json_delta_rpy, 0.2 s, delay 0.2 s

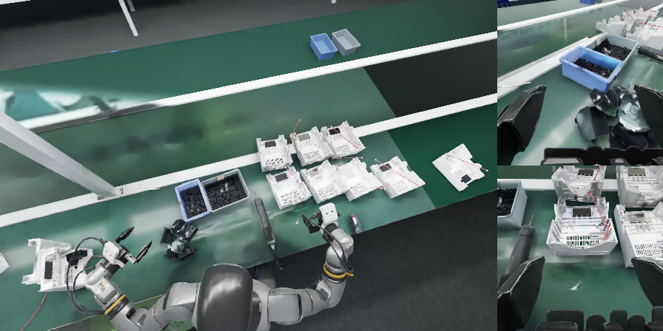R 299 -266 173, 71 34 -61, 40 -91 -4, 82. L 166 343 171, 84 -48 -24, -48 -87 5, 82. Camera 67 -24 1031, 42 1 -91, 7 -100 2

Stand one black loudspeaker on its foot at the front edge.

{"left": {"position": {"x": 3.1, "y": -8.6, "z": -2.3}, "rotation": {"roll": 4.6, "pitch": 5.0, "yaw": -4.5}}}
